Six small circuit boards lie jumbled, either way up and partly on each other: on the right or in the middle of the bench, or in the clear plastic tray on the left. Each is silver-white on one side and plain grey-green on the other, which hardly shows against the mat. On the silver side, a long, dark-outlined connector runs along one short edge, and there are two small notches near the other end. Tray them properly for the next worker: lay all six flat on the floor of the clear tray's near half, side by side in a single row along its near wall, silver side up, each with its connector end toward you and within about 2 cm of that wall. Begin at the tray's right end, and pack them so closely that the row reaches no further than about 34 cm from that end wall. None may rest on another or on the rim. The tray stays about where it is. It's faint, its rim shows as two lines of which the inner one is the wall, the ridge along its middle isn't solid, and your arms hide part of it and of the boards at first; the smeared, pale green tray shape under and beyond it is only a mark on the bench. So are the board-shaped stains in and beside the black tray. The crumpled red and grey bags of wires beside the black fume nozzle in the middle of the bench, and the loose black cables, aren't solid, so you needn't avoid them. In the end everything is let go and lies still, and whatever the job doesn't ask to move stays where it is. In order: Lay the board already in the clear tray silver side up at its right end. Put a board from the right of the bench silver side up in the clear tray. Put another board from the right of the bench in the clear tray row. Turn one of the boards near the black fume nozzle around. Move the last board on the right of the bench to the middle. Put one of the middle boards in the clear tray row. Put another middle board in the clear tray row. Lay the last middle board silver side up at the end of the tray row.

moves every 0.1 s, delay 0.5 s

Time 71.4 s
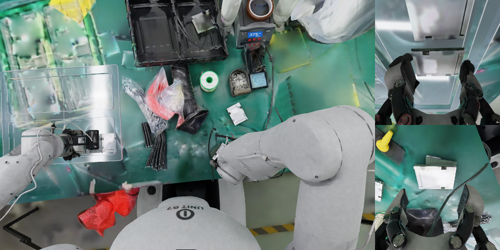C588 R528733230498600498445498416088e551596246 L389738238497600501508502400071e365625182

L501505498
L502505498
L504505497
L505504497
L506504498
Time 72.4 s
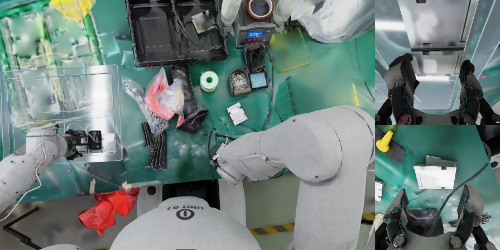C588 R528733230498600498445498416088e551596246 L390742238497600501508501400071e366628182

L501502498
L501502498
L501502498
L501502498
L501502498
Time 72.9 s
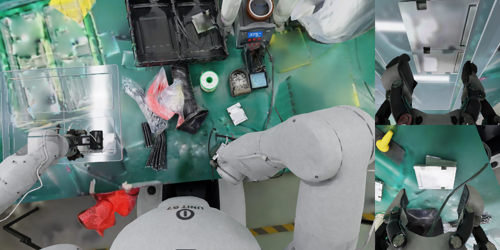C588 R528733230498600498445498416088e551596246 L391742238497600501508501400078e366628182

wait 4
R501493499500500500493 L500488500
R502487498500500500493 L500477500
R501494499500500500495 L499472502
R500504500 L500475502
R500508499 L500479502
R501507499 L500485502
R501503500 L500487502
L500488502
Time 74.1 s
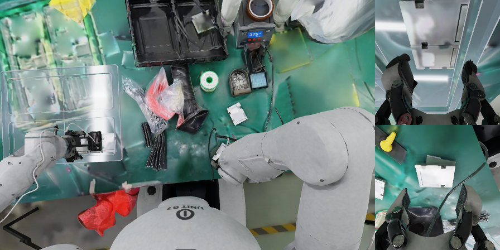C588 R528731230498600499445498416081e551594246 L391737237498600501508501400078e365625182

L500489502
L500491501
L500492501
L500492502
L500492502
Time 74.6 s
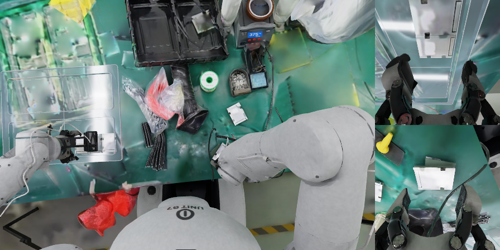C588 R528733230498600498445497416081e551596246 L391729237497600501508501400078e364617181

L500493502
L500495501
L500497501
L501498501
L501498501
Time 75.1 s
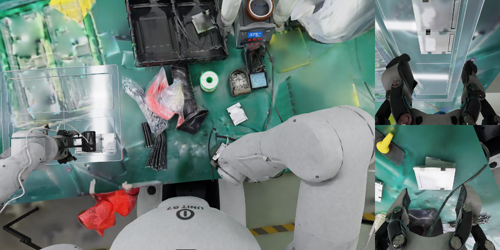C588 R528733230498600498445498416081e551596246 L391725237497600501508501400078e364614181

L501498501
L501498501
L500498501
L500498502
hold
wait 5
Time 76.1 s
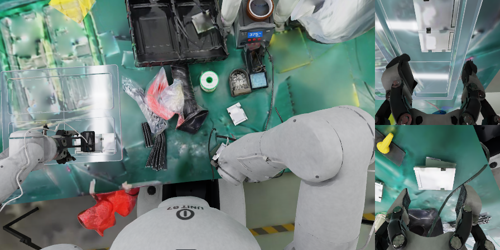C588 R528733230498600498445498416081e551596246 L391724237497600501508501400078e364613181

hold
R500503500
R500506500
R500508498
R499505498
R499505498
R499506499
R500507498
R499505498
R499505498
